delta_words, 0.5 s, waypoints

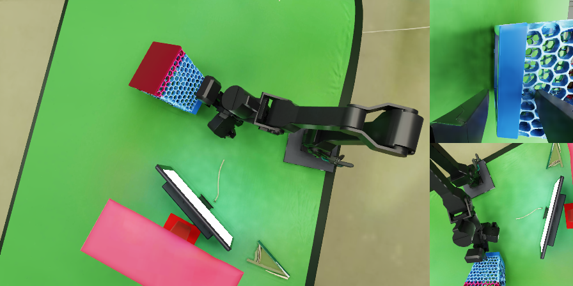R -27 929 207, -72 60 35, -54 -80 26, 37. Camera 1005, 0 100 9, 100 0 0

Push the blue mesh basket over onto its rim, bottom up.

R right 14 down 28 near 6 tipnear 3 tipright 5 close 1
